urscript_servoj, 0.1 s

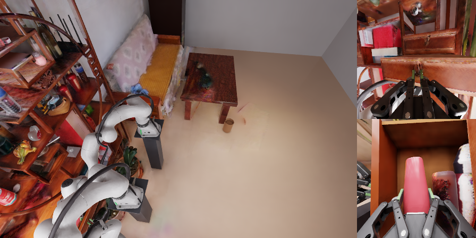R joints 52 83 25 -54 -17 157 -22, 312 486 51, -2 46 -89, 100 0 -2, 72. L joints 71 60 15 -138 -84 93 21, 205 494 49, 93 -30 -24, 31 95 1, 17. Camera -463 607 1499, 9 -62 -78, -99 -15 0
servoj([0.9154, 1.4418, 0.4292, -0.9448, -0.3008, 2.7358, -0.3880]) # right
rq_move(53) # right
servoj([1.2478, 1.0485, 0.2697, -2.4079, -1.4583, 1.6157, 0.3650]) # left
rq_move(206) # left

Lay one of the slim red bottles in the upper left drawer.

servoj([0.9308, 1.5197, 0.4505, -0.8320, -0.2863, 2.7085, -0.4171]) # right
rq_move(165) # right
servoj([1.2677, 1.0614, 0.3060, -2.4012, -1.4104, 1.5994, 0.3765]) # left
rq_move(255) # left
